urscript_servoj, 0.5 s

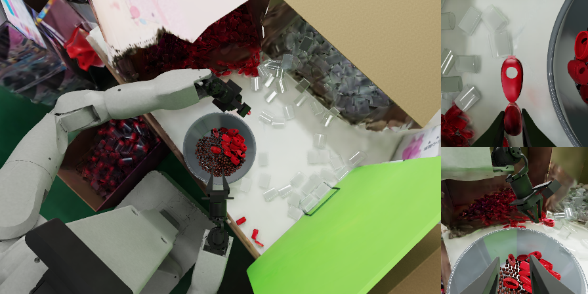R joints 27 -24 16 128 -11 -11 17, 392 -37 212, 72 69 -11, 69 -72 0, 30. L joints 33 33 -44 -90 -19 31 64, 628 82 120, 24 -41 -88, -97 -5 -24, 18. Camera 385 -68 1225, 7 8 -99, 68 -74 -1
servoj([0.4783, -0.4170, 0.2827, 2.2382, -0.1842, -0.1838, 0.2961]) # right
rq_move(169) # right
servoj([0.5723, 0.5789, -0.7732, -1.5695, -0.3335, 0.5338, 1.1167]) # left
rq_move(204) # left

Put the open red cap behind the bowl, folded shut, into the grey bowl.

servoj([0.4603, -0.5074, 0.3148, 2.2395, 0.0024, -0.0789, 0.2998]) # right
rq_move(167) # right
servoj([0.4986, 0.6494, -0.7203, -1.7472, -0.2665, 0.3591, 1.0898]) # left
rq_move(217) # left
